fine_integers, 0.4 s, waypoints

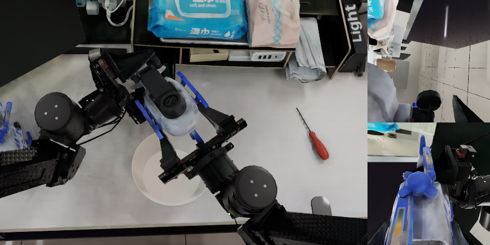R 331 -35 216, 83 54 12, -51 83 -22, 69. L 409 -3 236, 49 -84 24, 8 32 94, 79. Camera -5 -2 849, 45 -6 -89, -4 -100 5
33122,-3532,21646,-5693,13437,2856,6915,40882,-323,23574,12367,4979,2508,7918

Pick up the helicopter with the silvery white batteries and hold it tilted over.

33123,-3641,21925,-5588,13336,2840,2866,38308,3157,22376,12516,5038,2438,7996
